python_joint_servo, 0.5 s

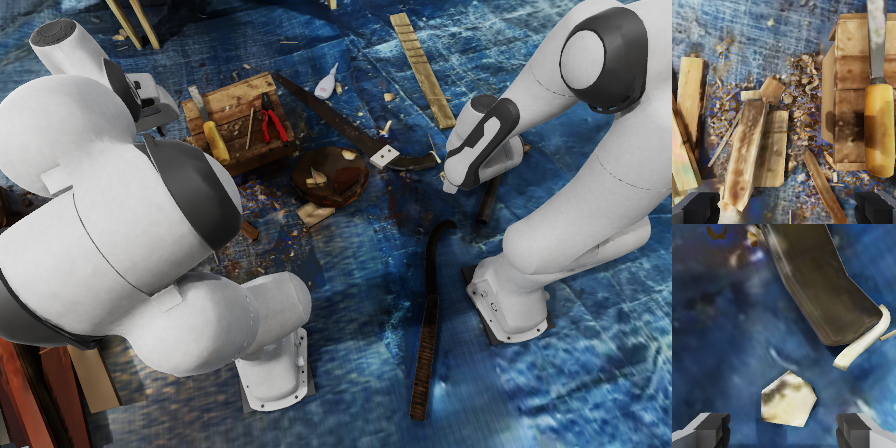R joints -1 12 1 -165 -12 177 -2, 339 -291 46, 1 -1 -100, 86 -51 1, 58. L joints 10 -9 10 -136 1 131 53, 460 468 297, 6 1 -100, 18 -98 0, 75. Camera -132 171 970, 39 -9 -92, -25 -97 0
right.servo_j([-0.009, 0.214, 0.016, -2.873, -0.211, 3.092, -0.033])
right.gripper.move(0.058)
left.servo_j([0.168, -0.157, 0.168, -2.382, 0.018, 2.283, 0.925])
left.gripper.move(0.075)

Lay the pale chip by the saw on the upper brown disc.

right.servo_j([0.028, 0.333, -0.028, -2.826, -0.237, 3.157, -0.016])
right.gripper.move(0.059)
left.gripper.move(0.078)
